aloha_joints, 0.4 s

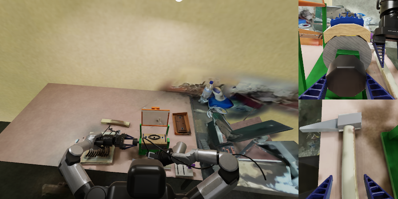R joints 59 -135 -70 -137 61 -30 63, 270 -48 54, 4 64 -77, 100 -8 -1, 49. L joints 93 152 69 -78 33 -71 37, 405 73 106, 0 -100 0, -100 0 10, 54. Camera -91 -22 1077, 70 -1 -71, 2 -100 3
[1.621, 2.653, 1.198, -1.358, 0.580, -1.246, 0.652, 0.52, 1.035, -2.363, -1.225, -2.384, 1.069, -0.519, 1.104, 0.47]

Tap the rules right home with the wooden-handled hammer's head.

[1.621, 2.653, 1.198, -1.358, 0.580, -1.246, 0.652, 0.29, 1.048, -2.400, -1.198, -2.380, 1.127, -0.471, 1.135, 0.48]
